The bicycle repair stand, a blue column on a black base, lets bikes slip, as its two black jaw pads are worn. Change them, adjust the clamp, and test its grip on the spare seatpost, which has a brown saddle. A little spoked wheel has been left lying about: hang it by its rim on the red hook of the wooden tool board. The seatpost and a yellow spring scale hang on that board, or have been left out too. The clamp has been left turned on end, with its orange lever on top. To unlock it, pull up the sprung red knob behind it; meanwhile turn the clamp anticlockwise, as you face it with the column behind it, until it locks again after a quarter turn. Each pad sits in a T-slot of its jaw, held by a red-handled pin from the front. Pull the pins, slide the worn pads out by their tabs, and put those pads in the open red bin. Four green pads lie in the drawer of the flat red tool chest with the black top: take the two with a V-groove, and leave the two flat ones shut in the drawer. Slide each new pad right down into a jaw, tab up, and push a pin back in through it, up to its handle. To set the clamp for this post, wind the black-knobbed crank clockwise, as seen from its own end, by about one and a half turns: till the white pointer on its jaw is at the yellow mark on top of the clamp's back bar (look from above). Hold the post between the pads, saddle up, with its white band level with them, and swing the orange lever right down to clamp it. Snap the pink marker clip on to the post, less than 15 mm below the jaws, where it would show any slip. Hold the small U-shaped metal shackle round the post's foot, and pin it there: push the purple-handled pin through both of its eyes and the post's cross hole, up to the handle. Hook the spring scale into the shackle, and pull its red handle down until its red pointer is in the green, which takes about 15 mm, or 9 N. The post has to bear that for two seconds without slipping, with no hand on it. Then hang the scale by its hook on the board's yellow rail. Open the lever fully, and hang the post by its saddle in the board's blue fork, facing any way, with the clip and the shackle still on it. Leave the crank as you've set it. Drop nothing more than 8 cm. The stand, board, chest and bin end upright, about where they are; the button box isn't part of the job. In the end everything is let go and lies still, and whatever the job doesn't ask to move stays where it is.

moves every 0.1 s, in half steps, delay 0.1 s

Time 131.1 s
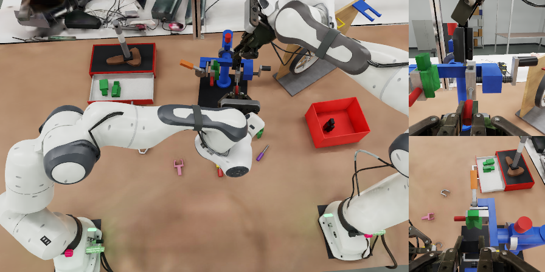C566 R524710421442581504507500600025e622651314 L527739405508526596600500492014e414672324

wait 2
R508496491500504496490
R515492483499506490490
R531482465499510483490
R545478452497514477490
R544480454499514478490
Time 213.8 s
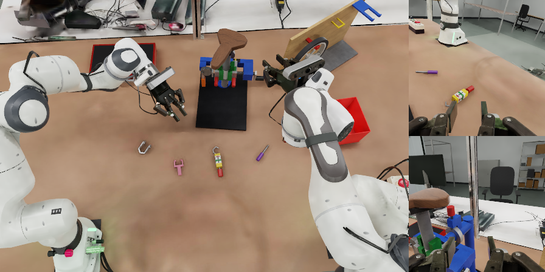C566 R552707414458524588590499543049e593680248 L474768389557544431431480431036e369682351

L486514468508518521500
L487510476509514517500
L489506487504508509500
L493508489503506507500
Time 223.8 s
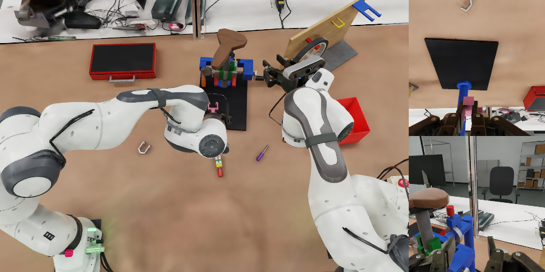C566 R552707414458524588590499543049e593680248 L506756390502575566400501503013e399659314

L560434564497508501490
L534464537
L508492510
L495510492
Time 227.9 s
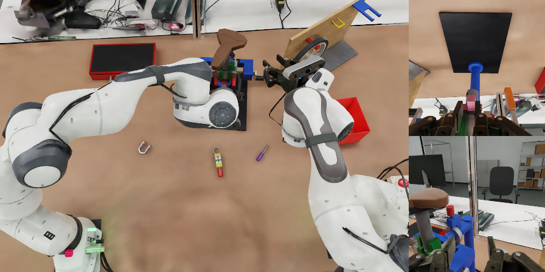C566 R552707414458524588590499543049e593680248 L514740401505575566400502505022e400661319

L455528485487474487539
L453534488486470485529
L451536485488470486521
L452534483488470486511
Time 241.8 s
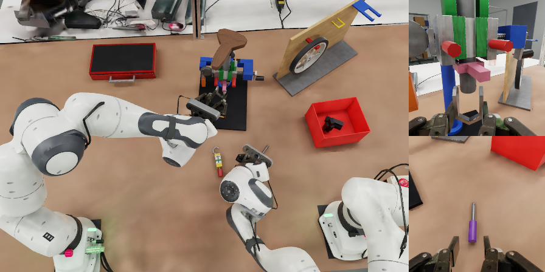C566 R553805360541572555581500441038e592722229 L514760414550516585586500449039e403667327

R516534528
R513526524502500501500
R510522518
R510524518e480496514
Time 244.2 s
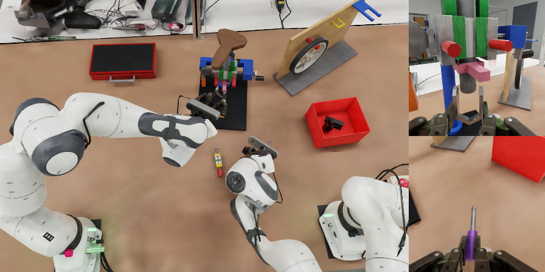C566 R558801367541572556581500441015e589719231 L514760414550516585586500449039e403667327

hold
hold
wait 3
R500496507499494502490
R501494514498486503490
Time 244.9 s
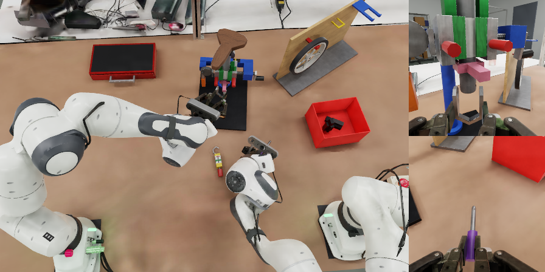C566 R557801367541572556581500441015e589718231 L514760414550516585586500449039e403667327

R503492530494474506490
R505490538493466508490
R505488545492464509490
R505490545492464509490
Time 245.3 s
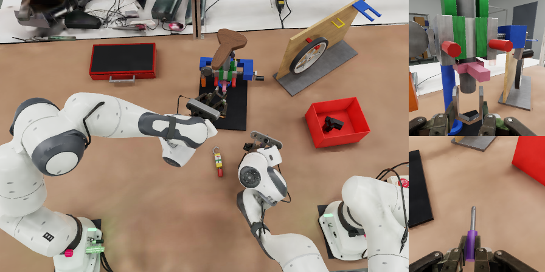C566 R558799373526576560591501459015e588711234 L514760414550516585586500449039e403667327

R499488544491462507490
R499486544494462506490
R495482539495464504490
R495482536497464501490
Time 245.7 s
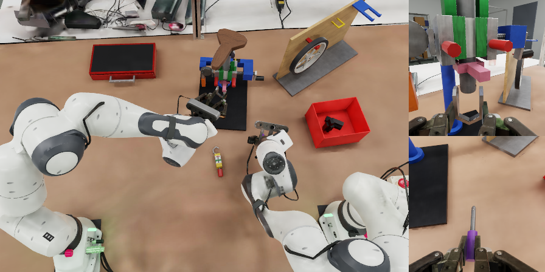C566 R558796382507580560599503485015e583692248 L514760414550516585586500449039e403667327

R488476532502466497490
R484474530505466496490
R479470523506466490490e506468541
R479466520507466488490e505492508
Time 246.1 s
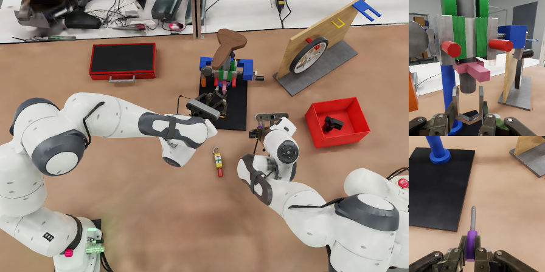C566 R555790389494579561599499511015e582676265 L514760414550516585586500449039e403667327

R474460520513468487490
R474460512514468485490
R471460513516470484490
R475458515515470483490
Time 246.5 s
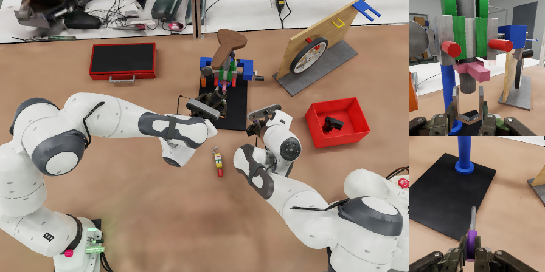C566 R550782393487575565593486534015e582677263 L514760414550516585586500449039e403667327

R477458519517470483490
R476460516517470483490
R479462515519470484490
R481460519518472485490
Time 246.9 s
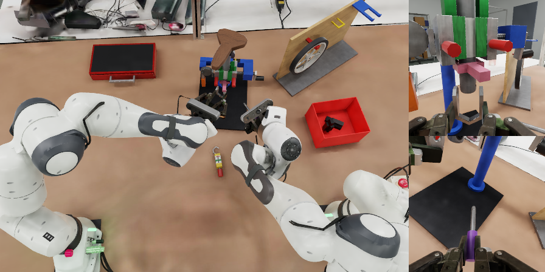C566 R545773397482568571580468551015e581684255 L514760414550516585586500449039e403667327

R485460521520472486490
R485462521521472485490e485576458
R485462521521470485490
R486462520521470485490
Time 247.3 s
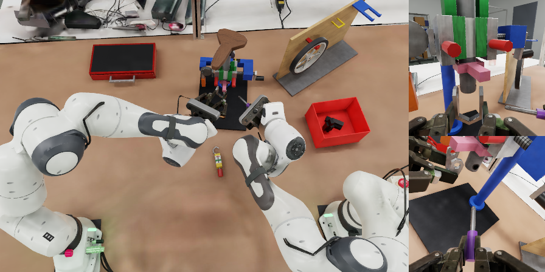C566 R542765402474560576563451560015e578698248 L514760414550516585586500449039e403667327

R489460522521472485490
R491462523523472486490
R488462523523472486490
R490462524521470485490
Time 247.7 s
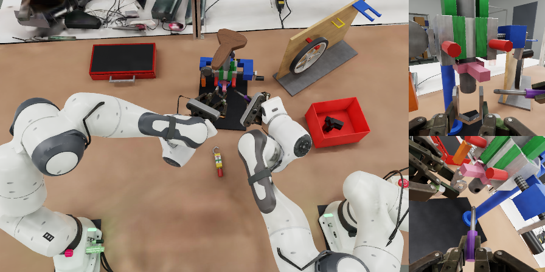C566 R539757406465551579543434562015e576711244 L514760414550516585586500449039e403667327

R493478512511484493490
R498492503
R498502496
R498500496
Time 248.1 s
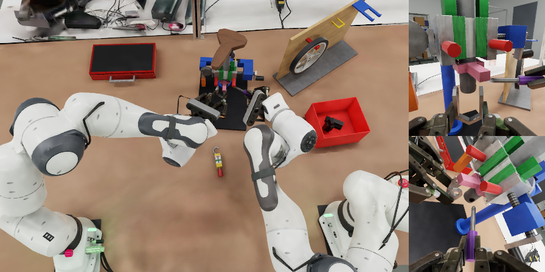C566 R538753409460547578534428561015e574719244 L514760414550516585586500449039e403667327

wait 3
L501500503
R500502500500498500490 L501500505
R499502502499496497490 L503502514497496501490
R498504503499496497490e497480510 L508502519496494502490
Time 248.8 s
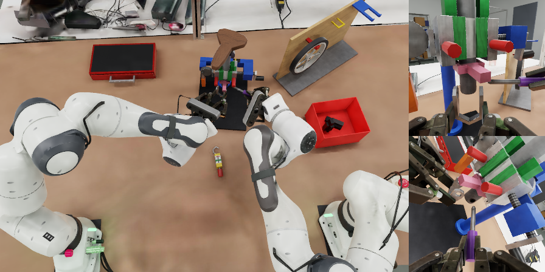C566 R538753408459547578533428561015e574718244 L514760415550516585586500449039e403668327

R499502506499496497490e496478511 L510502522496494502490
R498500508499494497490 L510502518
R500498507 L505502510
L504502509
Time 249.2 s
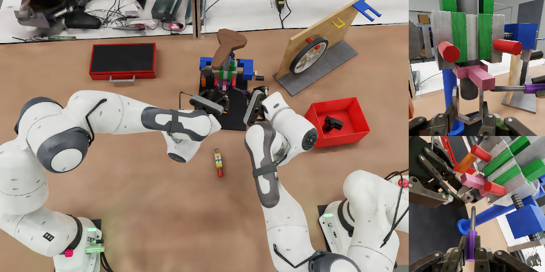C566 R538754409458549577530428562015e573716245 L515761419547518586588500452039e404670329

L505500510
L505502510e496510514
Re502490501 L507500511e496510514
Re501488503 L504498512
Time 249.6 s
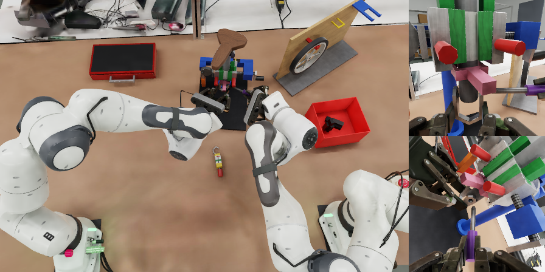C566 R538754410458549576529428562015e573716245 L517761421547518586588500452039e405671331

L505500510
L502502504
hold
hold
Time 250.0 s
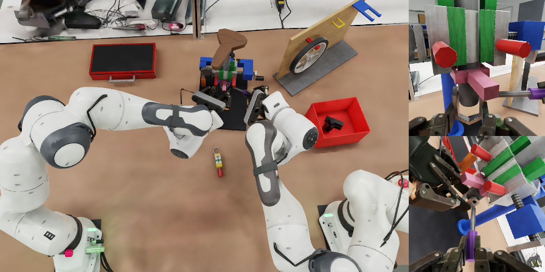C566 R538754409457549576529428563015e573714246 L517761422547518586588500452039e404672332

hold
R497500501 L500498500499498502490
L500496500
R495500504
R492500505502500501490
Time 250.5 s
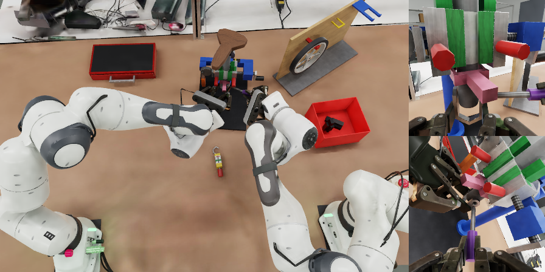C566 R537754410457549576529428562015e573714246 L517760422546518587588500453039e404672332

R490500505
R490502505
R490500505
R486500508
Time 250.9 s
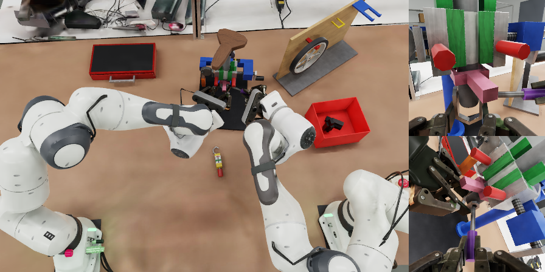C566 R536754411457548577529427562015e572715247 L517760422546519587588500453039e404672332

R490500505
R489502503
R489502503
R489500503
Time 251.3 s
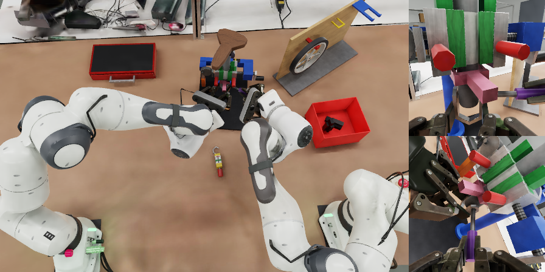C566 R534754412457548577530427562015e571715248 L517760422546519587588500453039e404672332

R492500502
R493500500
R496500500
R496500500
R496500500
R496500500
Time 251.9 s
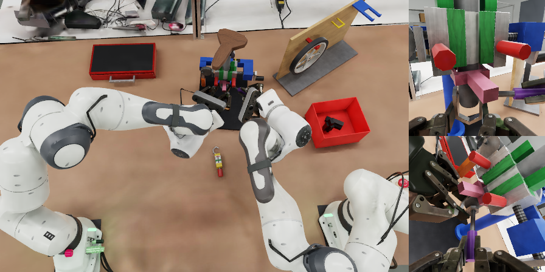C566 R533754412457548577530427562015e570715248 L517760422546519587588500453039e404672332

R497500498
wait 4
R493500500
R489500503
R479500508
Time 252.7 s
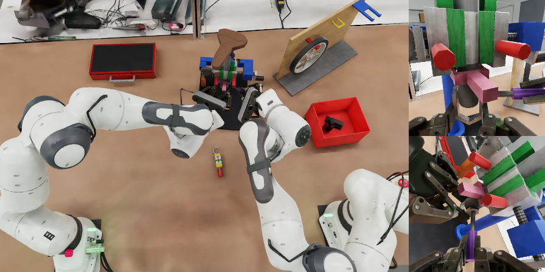C566 R533754412457548577530427562015e570715249 L517760422546519587588500453039e404672332

R474500512
R475502515
R476502513
R473500514
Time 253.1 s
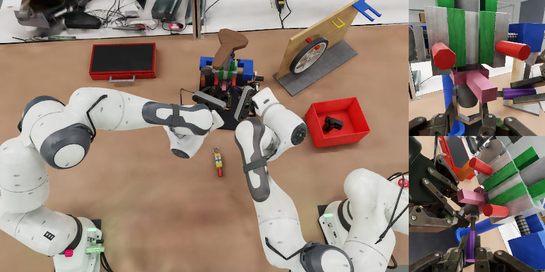C566 R530754414458548577530427562015e569716250 L517761422546519587588500453039e404672332

R478500510
R479500508
R479498508
R475498511
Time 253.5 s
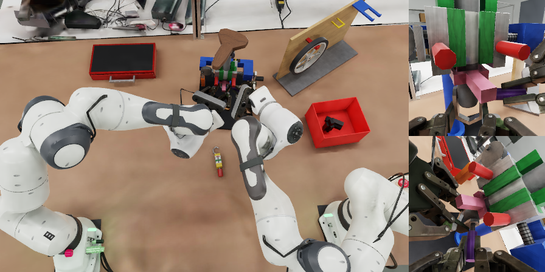C566 R527754415458548577530427562015e567716252 L517761422546519587588500453039e404672332

R473498510
R479498508
R490498501
R497498498
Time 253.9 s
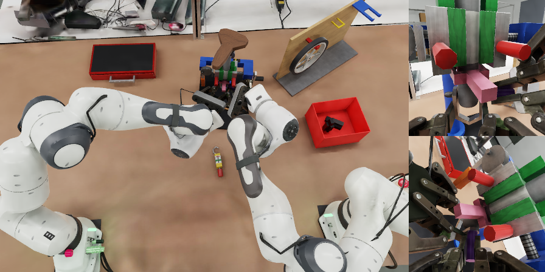C566 R524754417457548577530427562015e566716254 L517761422546519587588500453039e404672332

R497498498
R497498498
R497498498
R497498498
R496498500
R496498500
R496498500
R496498500
R496498500
R496498500
R496498500
R496498500 L500500500500500500514
R496498500 L500500500500500500512
R496500500 L500500500500500500512
